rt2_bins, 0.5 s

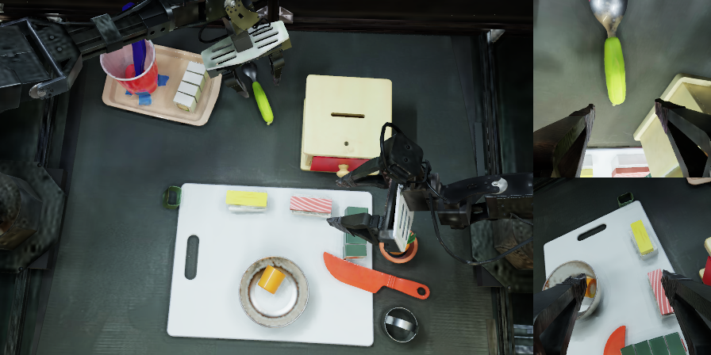R 14 -112 192, 6 86 -52, 91 -26 -32, 62. L 257 19 68, -18 -24 -95, 37 -92 16, 52. Camera -143 -11 924, 25 1 -97, 4 -100 0

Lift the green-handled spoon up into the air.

0 128 128 128 128 128 128 0 114 121 116 128 127 129 79
